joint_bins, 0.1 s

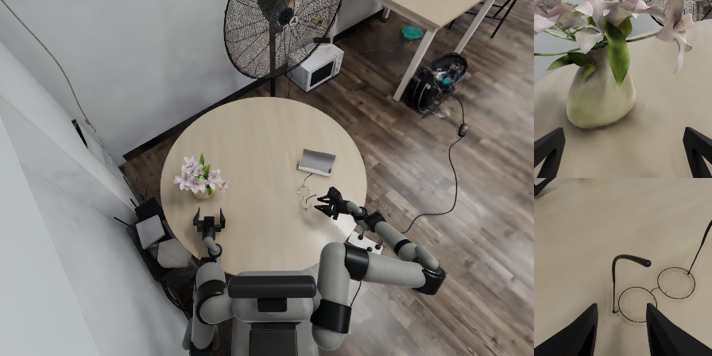R joints -8 82 -33 -112 46 -14 -41, 408 -198 93, 35 83 -43, 91 -41 -5, 36. L joints 45 25 11 -128 4 -10 2, 398 278 54, 100 5 -2, 5 -98 -20, 89. Camera -82 -3 1201, 49 2 -87, 0 -100 -2

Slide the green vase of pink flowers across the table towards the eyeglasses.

128 128 128 128 128 128 128 106 128 123 130 129 126 127 125 254
